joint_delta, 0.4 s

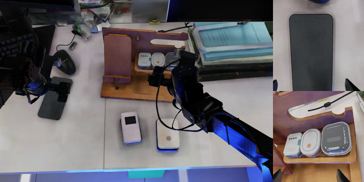R joints 26 96 60 6 10 32, 457 -126 128, 83 20 -52, -2 -93 -38, 71. L joints -7 110 86 -49 1 5, 424 247 69, 26 -5 -97, -21 -98 0, 87. Camera -14 -13 854, 49 -2 -87, -3 -100 1

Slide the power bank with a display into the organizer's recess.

R662431362530676502499 L500500500500500500501
